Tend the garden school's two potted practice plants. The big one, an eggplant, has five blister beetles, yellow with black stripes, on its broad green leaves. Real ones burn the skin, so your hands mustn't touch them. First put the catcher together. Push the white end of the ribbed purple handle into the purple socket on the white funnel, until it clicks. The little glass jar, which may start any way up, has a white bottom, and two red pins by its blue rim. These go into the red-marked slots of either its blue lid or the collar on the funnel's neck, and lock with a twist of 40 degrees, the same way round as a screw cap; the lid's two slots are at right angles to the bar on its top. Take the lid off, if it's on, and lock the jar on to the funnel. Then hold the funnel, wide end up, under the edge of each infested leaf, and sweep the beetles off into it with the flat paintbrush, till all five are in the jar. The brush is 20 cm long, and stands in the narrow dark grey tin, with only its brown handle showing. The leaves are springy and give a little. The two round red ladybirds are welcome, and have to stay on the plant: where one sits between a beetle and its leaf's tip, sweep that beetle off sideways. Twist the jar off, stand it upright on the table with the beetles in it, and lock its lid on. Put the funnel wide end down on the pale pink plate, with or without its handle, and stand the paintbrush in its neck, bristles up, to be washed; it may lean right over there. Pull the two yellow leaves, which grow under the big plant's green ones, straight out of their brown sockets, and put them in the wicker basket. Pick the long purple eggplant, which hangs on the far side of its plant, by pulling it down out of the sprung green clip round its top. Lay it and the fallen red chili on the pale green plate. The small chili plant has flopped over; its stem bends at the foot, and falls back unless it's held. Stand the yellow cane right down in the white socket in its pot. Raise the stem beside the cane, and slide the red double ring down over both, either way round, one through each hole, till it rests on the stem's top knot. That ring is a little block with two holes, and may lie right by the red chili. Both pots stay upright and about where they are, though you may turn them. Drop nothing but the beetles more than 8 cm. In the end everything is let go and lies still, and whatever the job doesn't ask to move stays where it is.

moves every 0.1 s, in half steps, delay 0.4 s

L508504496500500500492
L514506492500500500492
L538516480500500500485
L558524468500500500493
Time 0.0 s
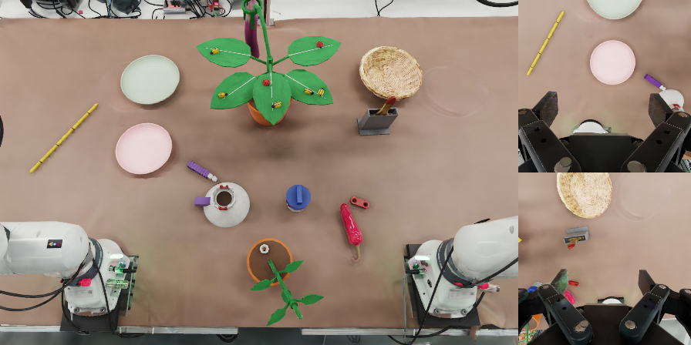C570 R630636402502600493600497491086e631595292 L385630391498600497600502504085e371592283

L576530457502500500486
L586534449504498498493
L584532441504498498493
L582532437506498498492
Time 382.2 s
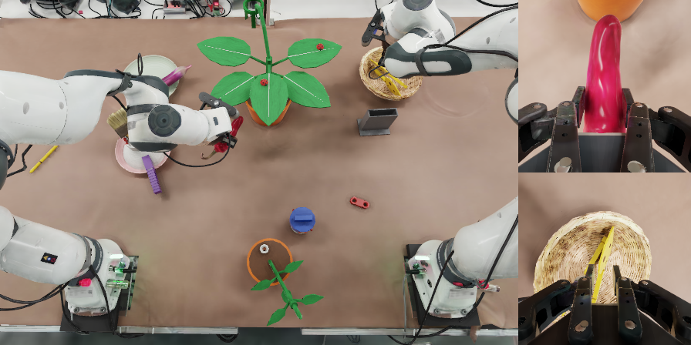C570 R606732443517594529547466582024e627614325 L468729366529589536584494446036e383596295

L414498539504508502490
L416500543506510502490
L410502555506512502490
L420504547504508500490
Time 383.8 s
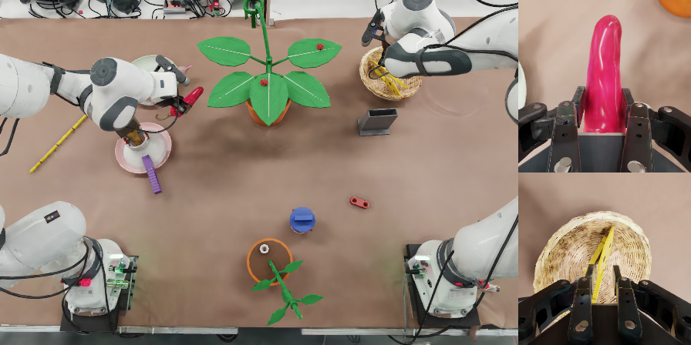C570 R606732443517594529547466582024e627614325 L431730398531589534572502431036e363600308

L436526552500512502490
L434526554500514502490
L426528563500514504490
L438526550500512502490
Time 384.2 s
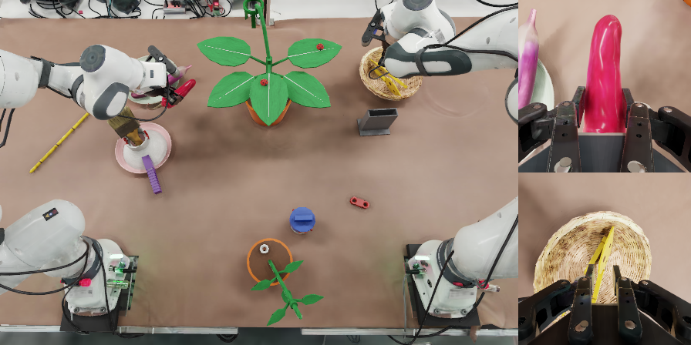C570 R606732443517594529547466582024e627614325 L424731407532589533568503427036e356604312

L436528552500512502490
L436528552500514502490
L430528561500516504490
L442526548500514504490
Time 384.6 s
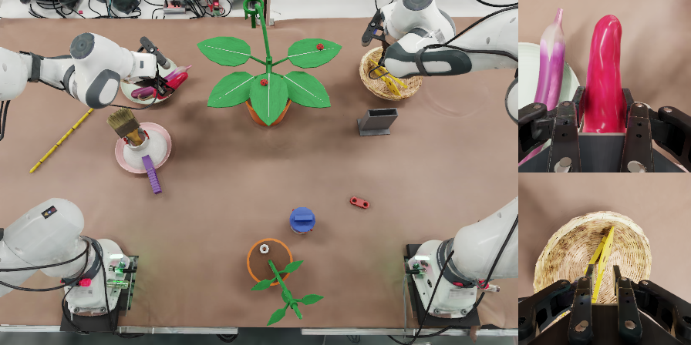C570 R606732443517594529547466582024e627614325 L415732416532589532564504423036e349608317

L440528552502514502490
L440530552502514502490
L434532558502516504490
L444530546500514504490
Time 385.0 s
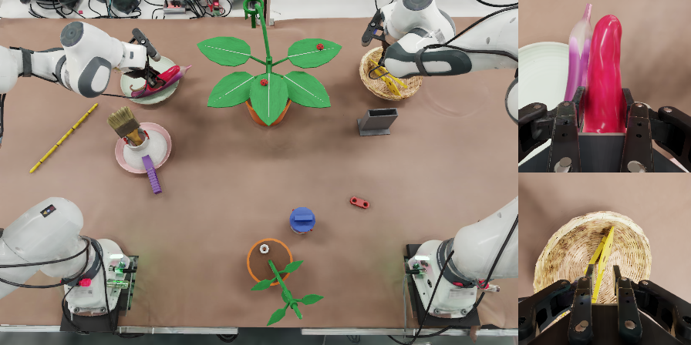C570 R606732443517594529547466582024e627614325 L407734425533590531560505420036e342613320

L444534548500514504490
L446540548500514504490
L454538542500514504490
L458548536500512502490
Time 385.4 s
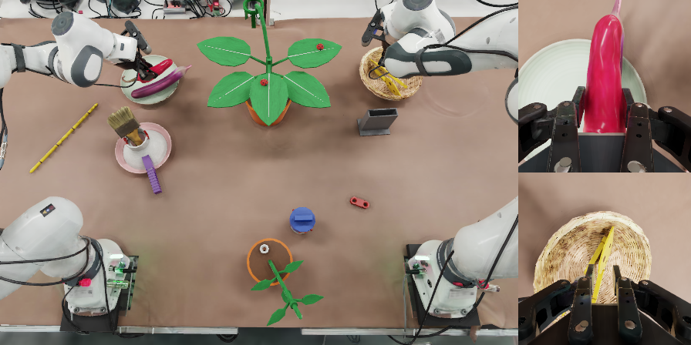C570 R606732443517594529547466582024e627614325 L399735434533590530556507417036e336619324

L468554528500512502490
L480552518500510502490
L490554508500508502490
L498552502500506504490
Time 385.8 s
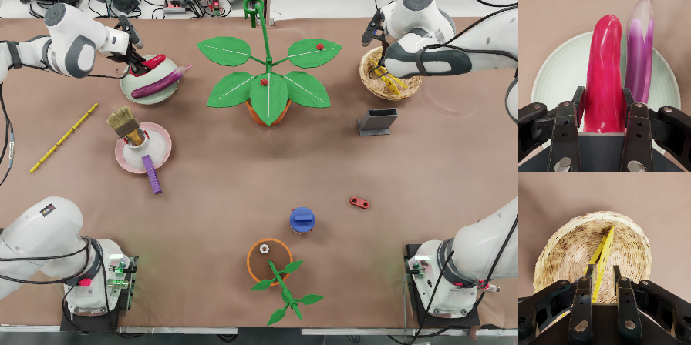C570 R606732443517594529547466582024e627614325 L391737441533590528552508415036e332625327

L502548496502506504490
L502542496502506504490
L500538498502504504490
L498536498504504504490
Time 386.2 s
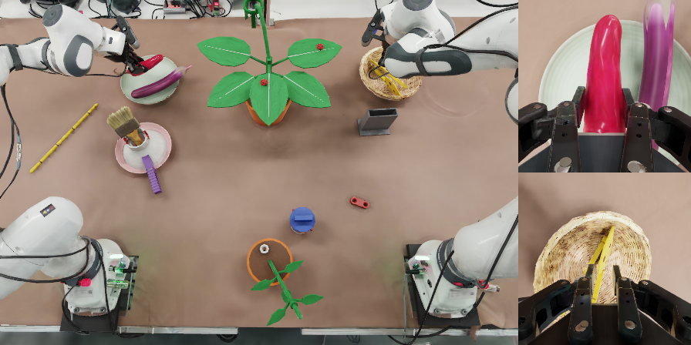C570 R606732443517594529547466582024e627614325 L388743445535590527550507414036e330631330

L498530500504504504490
L498528498504504504490
L500528498
L500526498
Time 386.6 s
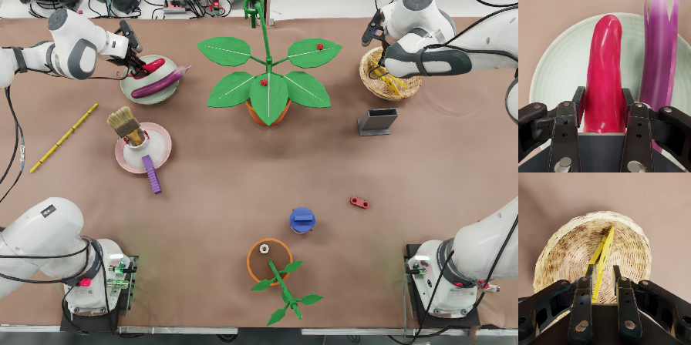C570 R606732443517594529547466582024e627614325 L388747444535590526549506413036e330633331

L500524498
L500522498
L498518498
L498518498
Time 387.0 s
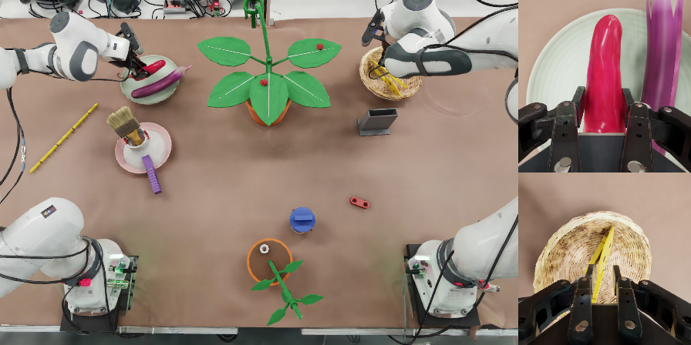C570 R606732443517594529547466582024e627614325 L388749444534590526549507413036e330634332

L498514496
L500510496
L500508498
L500508498
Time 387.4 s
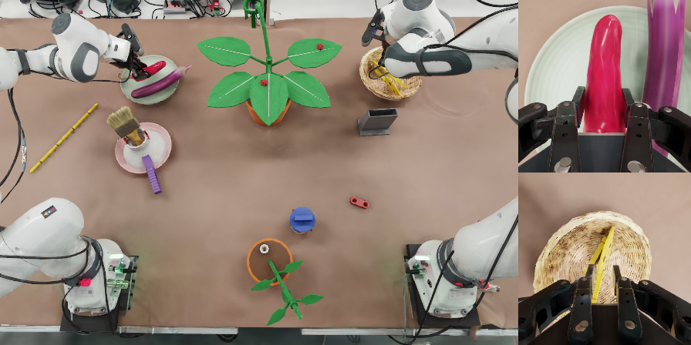C570 R606732443517594529547466582024e627614325 L388750445534590527549507413036e330635333

L498508498
L498508496
L498508496
L498508496
L498510496
L498510496
L500508496
L500506496
L502506496
L500506496
